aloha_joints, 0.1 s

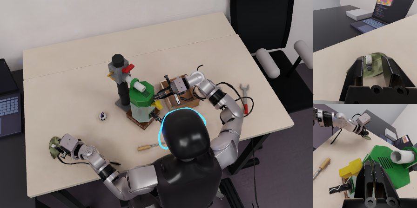R joints -66 -48 33 11 38 -4 69, 301 0 208, -6 96 -28, 86 19 48, 0. L joints -17 20 33 0 -16 27 24, 298 417 52, 60 75 -26, 78 -63 0, 27. Camera -237 159 1067, 50 -15 -85, -29 -96 0
[-0.291, 0.342, 0.579, 0.002, -0.287, 0.469, 0.415, 0.31, -1.145, -0.839, 0.583, 0.192, 0.662, -0.075, 1.208, 0.00]

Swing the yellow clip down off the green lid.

[-0.291, 0.342, 0.579, 0.002, -0.287, 0.469, 0.415, 0.32, -1.023, -0.920, 0.555, 0.050, 0.693, -0.089, 1.175, 0.00]
